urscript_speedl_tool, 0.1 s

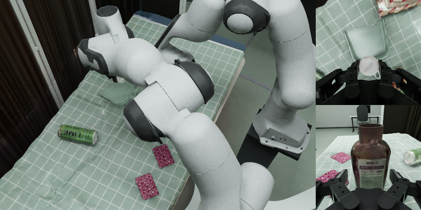R -50 1111 654, -51 32 -80, -84 1 54, 85. L -151 1039 842, 3 100 0, 82 -3 57, 38. Camera 1183, 0 83 56, 100 0 0

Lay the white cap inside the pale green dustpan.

speedl(in_tool([0.002, 0.002, -0.097, 0.00, 0.00, 0.00]), a=5) # right
rq_move(0) # right
speedl(in_tool([0.011, -0.001, 0.007, 0.00, 0.00, 0.00]), a=5) # left
rq_move(230) # left
